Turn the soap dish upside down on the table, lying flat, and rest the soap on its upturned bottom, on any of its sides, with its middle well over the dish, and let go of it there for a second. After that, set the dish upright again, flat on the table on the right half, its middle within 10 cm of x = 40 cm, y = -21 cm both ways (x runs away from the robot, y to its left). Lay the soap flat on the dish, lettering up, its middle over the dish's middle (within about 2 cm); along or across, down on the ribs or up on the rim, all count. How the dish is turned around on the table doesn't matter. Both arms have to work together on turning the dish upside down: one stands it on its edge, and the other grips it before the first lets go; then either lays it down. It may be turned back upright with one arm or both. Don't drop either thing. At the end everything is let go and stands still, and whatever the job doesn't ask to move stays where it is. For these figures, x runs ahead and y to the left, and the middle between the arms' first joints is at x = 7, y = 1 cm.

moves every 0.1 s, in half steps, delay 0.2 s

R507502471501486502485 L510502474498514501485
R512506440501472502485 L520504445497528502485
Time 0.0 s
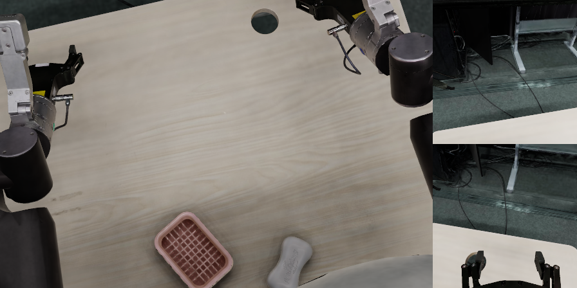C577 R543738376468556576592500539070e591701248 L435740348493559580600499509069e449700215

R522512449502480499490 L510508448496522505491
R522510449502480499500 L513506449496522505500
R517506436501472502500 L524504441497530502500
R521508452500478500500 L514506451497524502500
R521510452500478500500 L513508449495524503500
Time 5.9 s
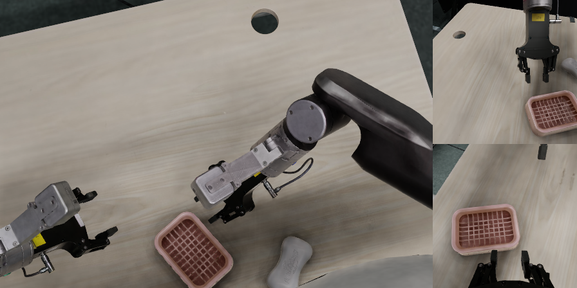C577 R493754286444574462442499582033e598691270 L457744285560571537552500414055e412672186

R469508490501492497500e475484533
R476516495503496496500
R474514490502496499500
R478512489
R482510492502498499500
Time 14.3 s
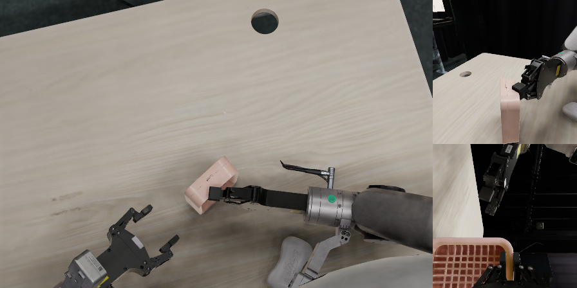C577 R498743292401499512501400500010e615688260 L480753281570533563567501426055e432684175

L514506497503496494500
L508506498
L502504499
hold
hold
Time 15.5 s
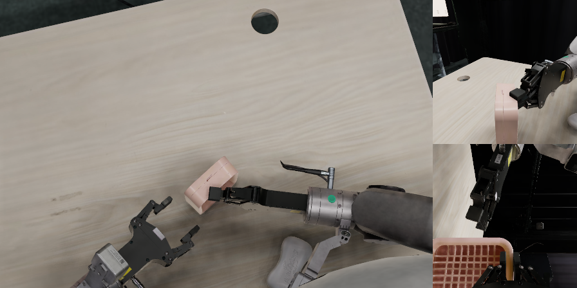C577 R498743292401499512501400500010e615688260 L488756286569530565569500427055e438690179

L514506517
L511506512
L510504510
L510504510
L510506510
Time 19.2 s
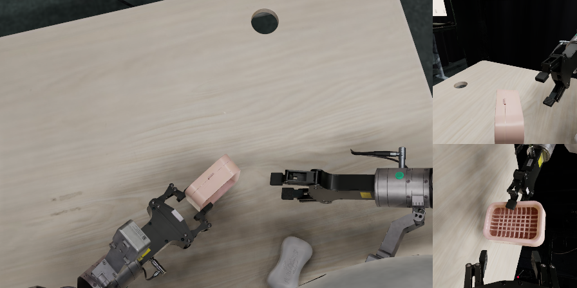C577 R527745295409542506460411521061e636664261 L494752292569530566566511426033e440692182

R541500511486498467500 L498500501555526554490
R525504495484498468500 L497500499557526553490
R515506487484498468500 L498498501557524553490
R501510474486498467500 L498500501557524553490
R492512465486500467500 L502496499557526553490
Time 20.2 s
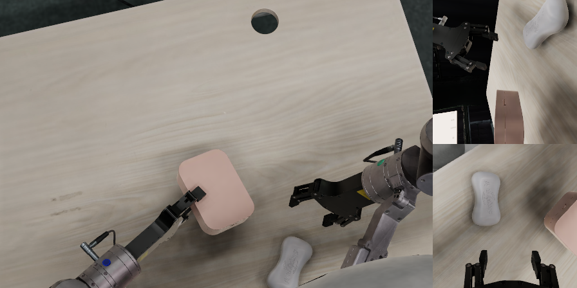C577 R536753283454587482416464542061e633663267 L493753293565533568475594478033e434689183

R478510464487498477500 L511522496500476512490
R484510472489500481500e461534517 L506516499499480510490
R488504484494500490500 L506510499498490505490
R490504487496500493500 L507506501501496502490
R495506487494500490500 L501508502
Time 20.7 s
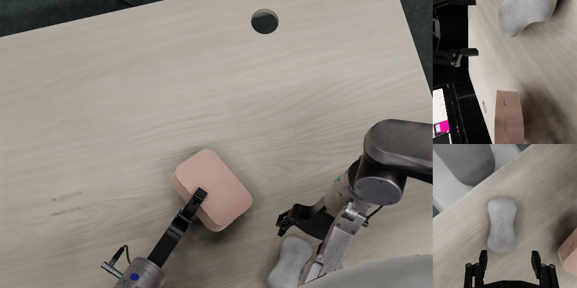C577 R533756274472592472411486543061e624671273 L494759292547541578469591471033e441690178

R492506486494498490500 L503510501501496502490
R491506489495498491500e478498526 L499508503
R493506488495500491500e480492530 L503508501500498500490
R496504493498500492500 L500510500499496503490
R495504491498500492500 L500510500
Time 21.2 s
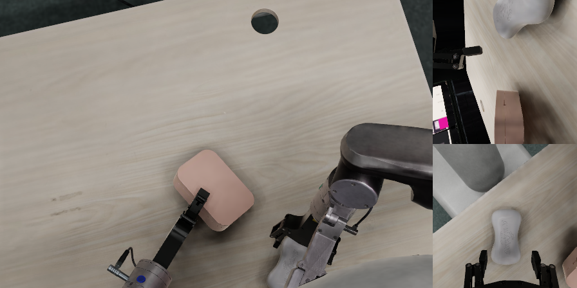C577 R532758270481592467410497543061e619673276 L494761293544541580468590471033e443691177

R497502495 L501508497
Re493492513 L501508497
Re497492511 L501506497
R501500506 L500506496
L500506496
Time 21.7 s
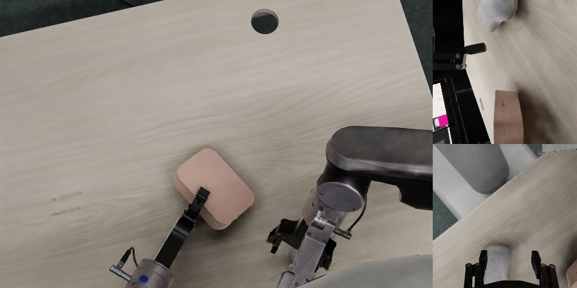C577 R531758269484593466410500543061e616673279 L494761293543541581468590471033e444691178

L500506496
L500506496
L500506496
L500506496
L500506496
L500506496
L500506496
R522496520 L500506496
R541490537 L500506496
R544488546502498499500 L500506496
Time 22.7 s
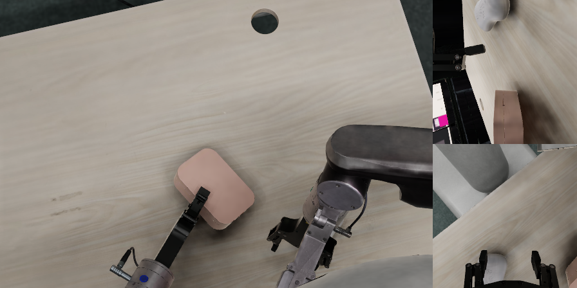C577 R533758270484592465410500543061e617671280 L494761293543541581468590471033e444691178

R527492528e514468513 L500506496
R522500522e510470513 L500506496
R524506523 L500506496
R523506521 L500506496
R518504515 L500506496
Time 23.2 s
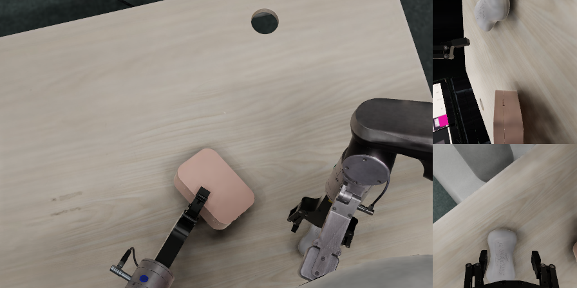C577 R541757278485593466409500542061e621665281 L494761293543541581468590471033e444691178

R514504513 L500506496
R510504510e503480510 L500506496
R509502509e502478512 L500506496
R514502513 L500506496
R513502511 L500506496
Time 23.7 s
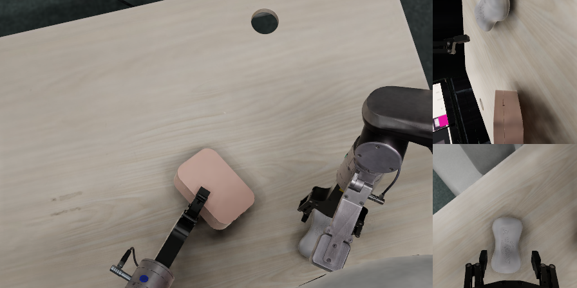C577 R544758281485593466409501542061e623663281 L494761293543541581468590471033e444691178

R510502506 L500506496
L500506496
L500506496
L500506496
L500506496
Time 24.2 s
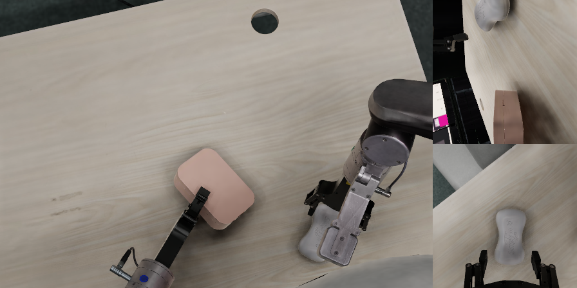C577 R546758283485593466409501542061e623662282 L494761293543541581468590471033e444691178

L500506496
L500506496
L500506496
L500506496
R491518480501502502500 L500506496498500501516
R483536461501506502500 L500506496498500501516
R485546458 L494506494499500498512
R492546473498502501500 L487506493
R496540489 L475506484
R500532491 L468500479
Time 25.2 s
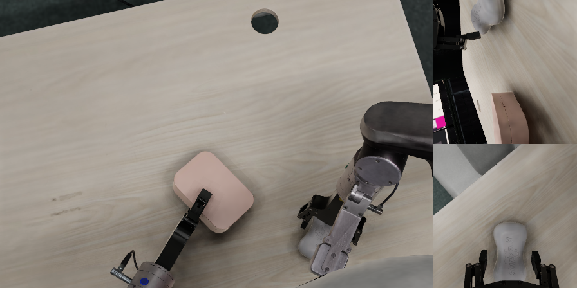C577 R544766278482593467411499545061e622665281 L494764291543542580468590470047e443691177

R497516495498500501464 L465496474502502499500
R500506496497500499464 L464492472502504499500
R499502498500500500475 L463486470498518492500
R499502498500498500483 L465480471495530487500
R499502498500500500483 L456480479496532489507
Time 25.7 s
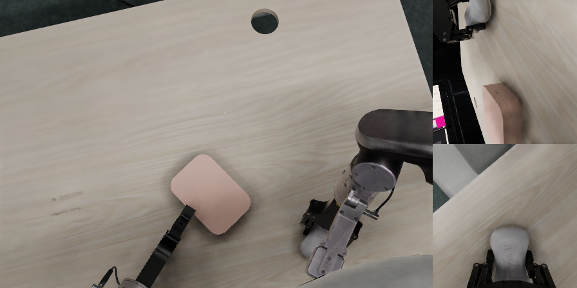C577 R544770277482593467411499546044e620667281 L488763283551541576470591471047e436686175

R499502498500500500483 L458478478497532486507
R499480498 L470486492499518494505
R499464498 L486496503
R497460504 L500496504
R498476505 L500496504
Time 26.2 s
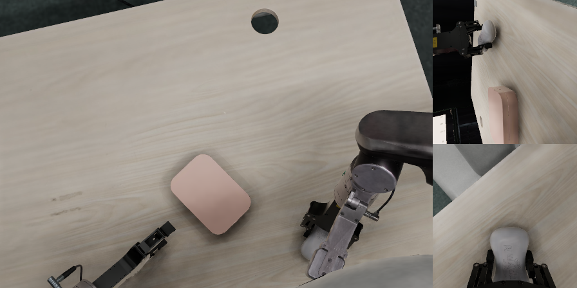C577 R544767276483592466411500545044e621666281 L480760278568539563472592473054e425682180

R498480505 L500494504
R499478503 L500496504
R498478505 L499496503
R498480505
R498482505
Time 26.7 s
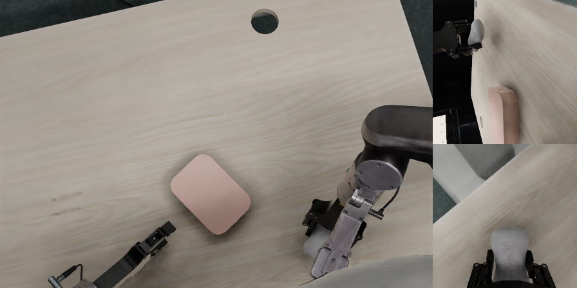C577 R544762276482592466411500545044e623663281 L480760278568538563472592474054e425682180

R497482504
R499482503e500484509
R497486504e500484512
R500492504
R499496503
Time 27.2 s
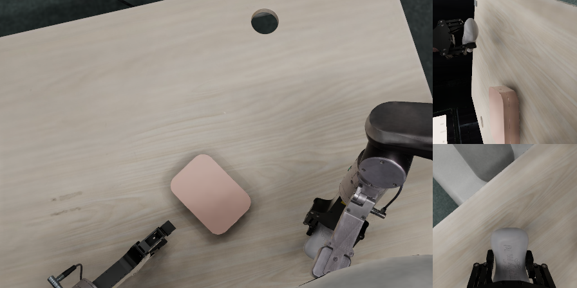C577 R544758276482593466411499545044e624661281 L480760278568538563472592474054e425682180

hold
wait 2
R472498511500510500490
R443496521500520500490
R431496525501520502490
R430496523500518500490
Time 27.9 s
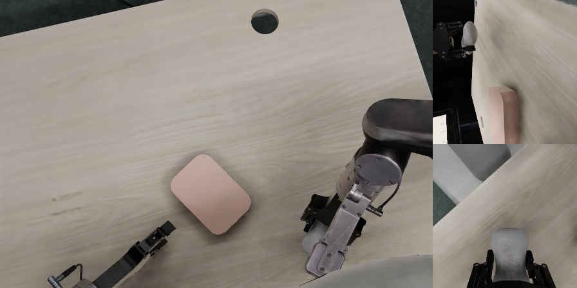C577 R539758279481593468415500552044e621662283 L480760278568538563472592474054e425682180

R428496522500520500490
R429496521501520502490
R432496522501520502490
R429498521498520501490
R429496521498520501490
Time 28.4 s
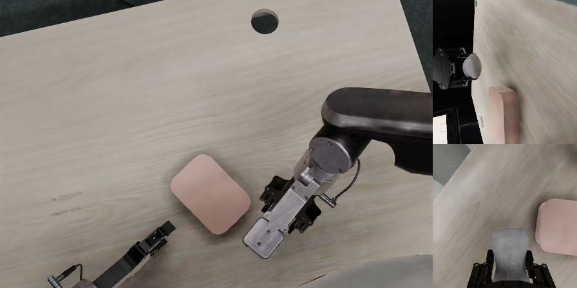C577 R522757285475593473426500567044e611668287 L480760278568538563472592474054e425682180

R429496521500520500490
R433496519501520502490
R440496515499516503490
R458498510498510501490
R466504510500510500490
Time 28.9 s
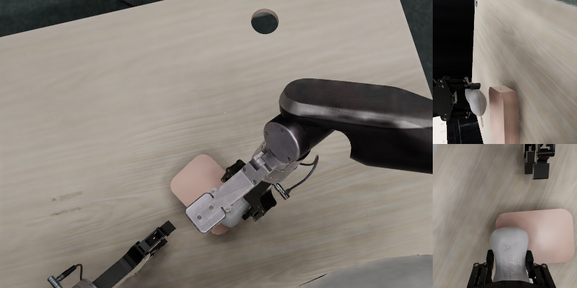C577 R506757290471593477439500579044e601672289 L480760278568538563472592474054e425682180

R470508508500510500490
R473510506498506501490
R477508504499504503490
R481506504501504502490
R487502501
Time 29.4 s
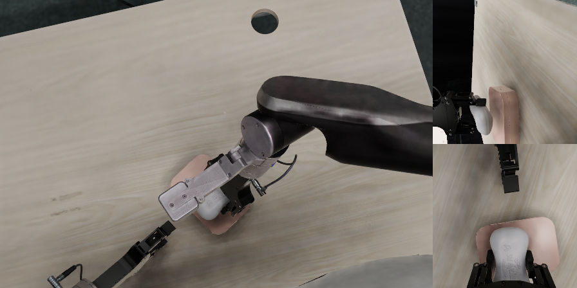C577 R500758293469593479445500583044e595675290 L480760278568538563472592474054e425682180

R493506499
R496510500
R497514499
R496510497
R498506497500500500522
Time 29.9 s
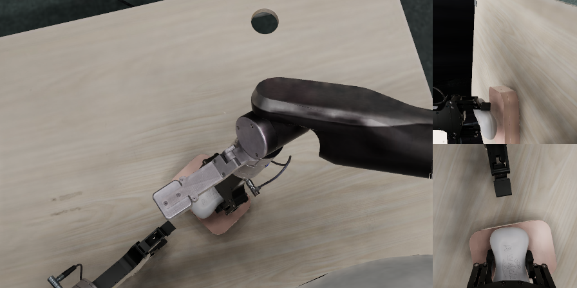C577 R499760293469593480446500584044e593676289 L480760278568538563472592474054e425682180

R498502497500500500521
R499500498500500500517
hold
hold
hold
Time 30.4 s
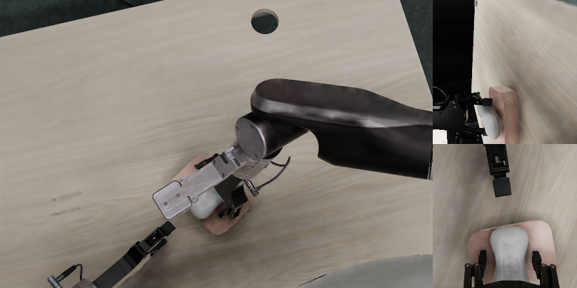C577 R499761293469593480446500584063e593677289 L480760278568538563472592474054e425682180

hold
hold
hold
R500500500
R500500500
R500500500
R498500501
R500502500
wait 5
R500500500500500500462
R500500500500500500462
R500500500500500500473
R500500500500500500482
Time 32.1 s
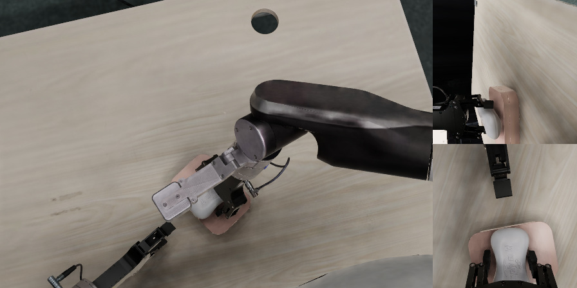C577 R498761293469593480446500584044e593676289 L480760278568538563472592474054e425682180

R500500500500500500482
R500500500500500500482
R508486523
R517470543
R524474567
R526488570
R527496568
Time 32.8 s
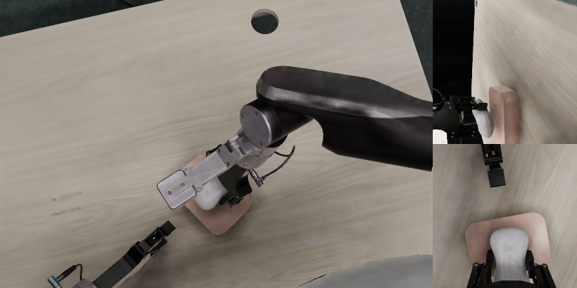C577 R501758300469593480445500584044e594674290 L480760278568538563472592474054e425682180

R525496569
R526496570
R524496567
R523496565
R522496568
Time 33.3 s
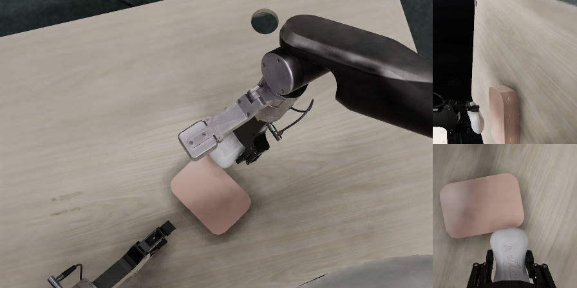C577 R509758316469593480446500584044e594670293 L480760278568538563472592474054e425682180

R520496564
R514516545
R507534528
R501546511
R497548499
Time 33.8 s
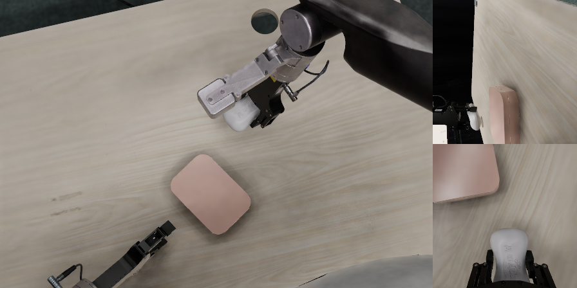C577 R514761330468593480446499584044e590669295 L480760278568538563472592474054e425682180

R497538495e475506500
R497528495e480502502
R498512501498500501514
R496502500498500501513
R499502498500500500510
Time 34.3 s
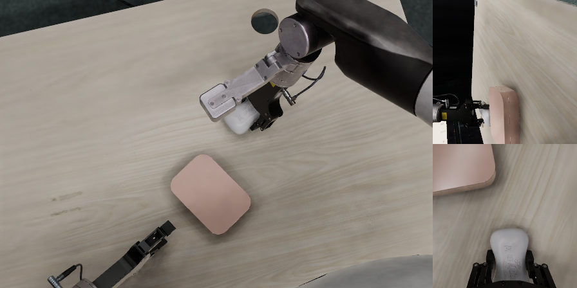C577 R514770330468593480446500584046e585671294 L480760278568538563472592474054e425682180

R498500497
hold
hold
hold
R501468497
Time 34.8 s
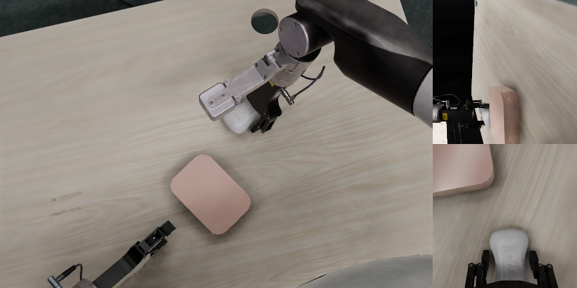C577 R513770330468593480446500584056e586671295 L480760278568538563472592474054e425682180

R501434497
R490442478506494494465
R482468452510490490465
R480484436510488490476
R482490439510488490493
R480496436509488488500
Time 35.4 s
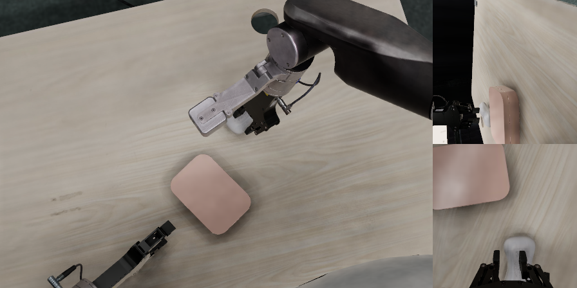C577 R512760321476596483443500582022e590668296 L480760278568538563472592474054e425682180

R479498438509488488500
R481496453507490492500
R486500462506494494500
R489504467506494494500
R489504467504494495500e483492507
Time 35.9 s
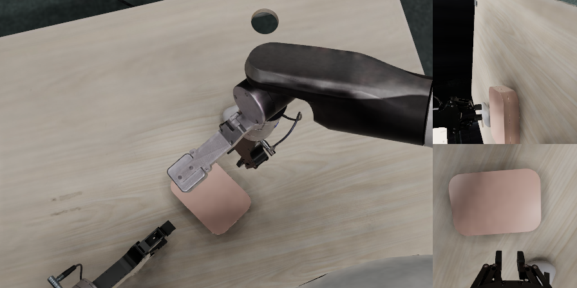C577 R509760308486598489437500578021e589667296 L480760278568538563472592474054e425682180

R490504474503494496500e483490507
R491500484503494498500
R489500485
R492500486503498498500
R494502485503498496500
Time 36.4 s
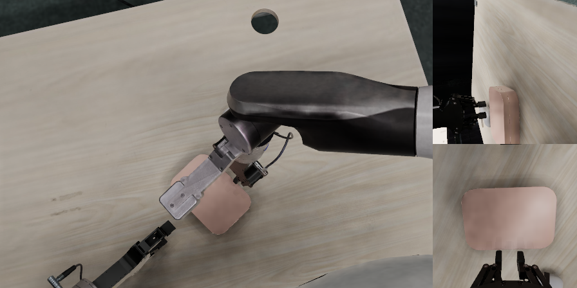C577 R507762302490599491434500575021e586667297 L480760278568538563472592474054e425682180

R493502483501496497500
R493502488
R495500491
R497500495
hold
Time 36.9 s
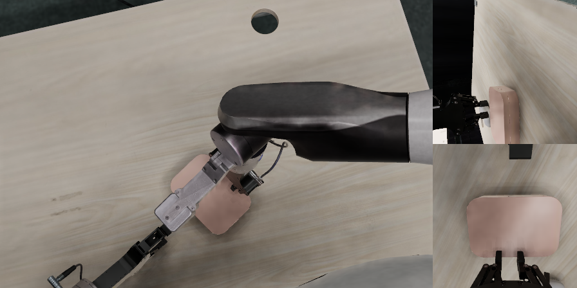C577 R506762300492599492433500574021e584667297 L480760278568538563472592474054e425682180

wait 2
R493502499502498499500
R489506501503496498500
R492506502
R495506503
R497508504
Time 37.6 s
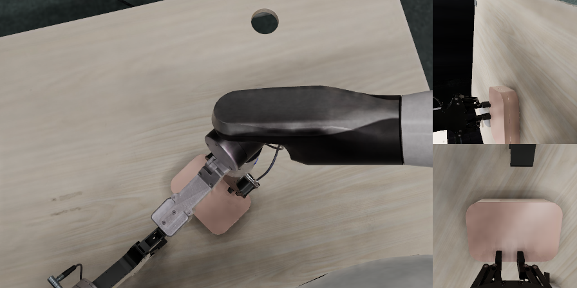C577 R505763299493600493431500573021e583668297 L480760278568538563472592474054e425682180

R498510501
R500510500
R500510500
R500500500
R500500500
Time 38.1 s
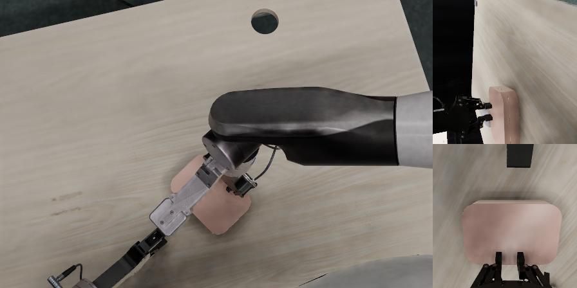C577 R504764300493600493431500573021e582668296 L480760278568538563472592474054e425682180

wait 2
R500504500
R500506500
R505508504492500507500
R509508509487500514500
R519510513486502515500
R521512513485504513500
R520512512492504507500
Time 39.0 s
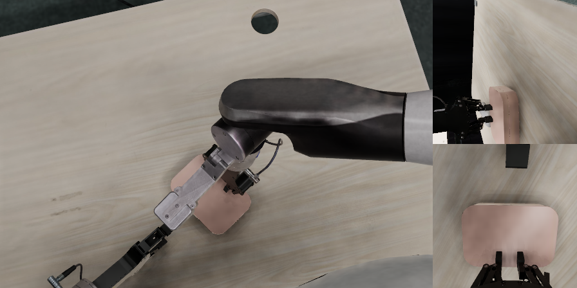C577 R503764300484598485430499571020e585669296 L480760278568538563472592474054e425682180

R521514513492504507500
R521514513488502511500
R521516513492504507500
R520516512
R518516508
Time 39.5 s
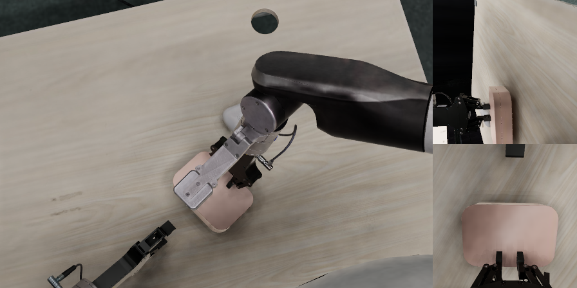C577 R504764301474593476430499572020e590670294 L480760278568538563472592474054e425682180

R518516508
R517516506
R517516506
R517516506
R517516506
R517516506
R519516510
R522516511
R523516512
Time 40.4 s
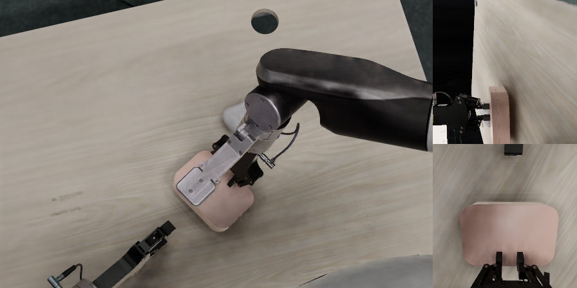C577 R505764302473593476430499572020e591670294 L480760278568538563472592474054e425682180

R523518512
R521516509
R519514505
R515514503
R513512499
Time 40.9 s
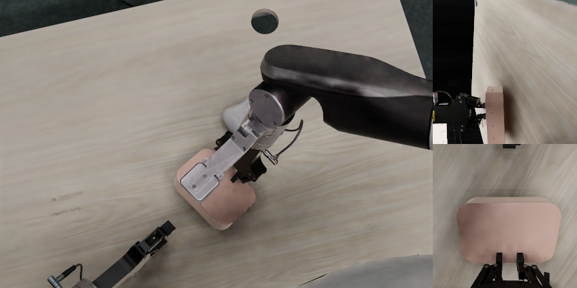C577 R506765304473594477431499573019e592670294 L480760278568538563472592474054e425682180

R511512499
R511512499
R511512499
R511510499
R511510499 L522504520501498497500
R511510499 L544508542501494497500
R511510499 L536504532
R511510499 L534500527
R511510499 L538506536500498500500
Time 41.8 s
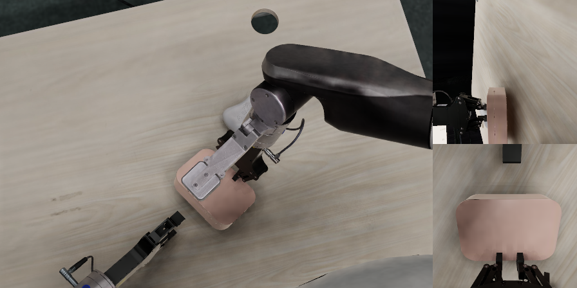C577 R507765304474594477431499573019e592670294 L486761283567537565474593474054e429686182

R511510499 L541502537
R511510499 L533500530
R511510499 L526500526
R511510499 L526500526
R511510499 L518500515500500500463
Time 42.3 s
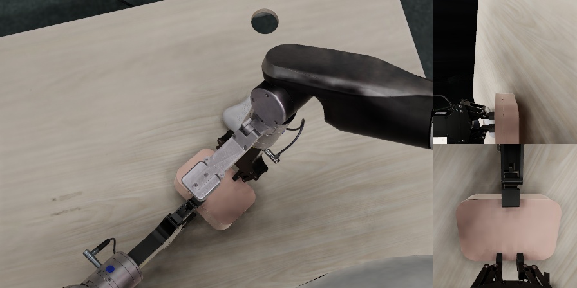C577 R507765304474594477431499573019e592670294 L493761291566537565474593473054e433690186

R511510499 L507500505500500500463
R510510497 L503500501500500500475
R510510497 L505496502502500499486
R510510497 L505496502502500499486
R510510497 L504496503502500499486
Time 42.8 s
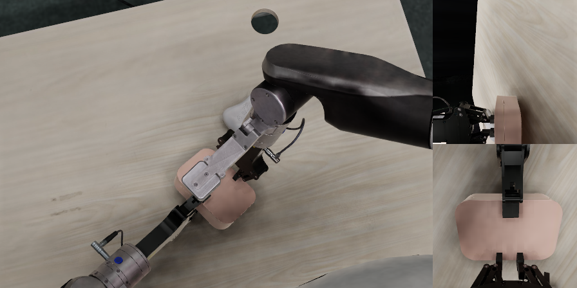C577 R507765304474594477431499573019e592669294 L495762292566538565473593473032e434691188

R518490508 L504496503
R526470522499502498500 L504496503
R528470551499508498540
R524482571500512500540
R521492562501512502531
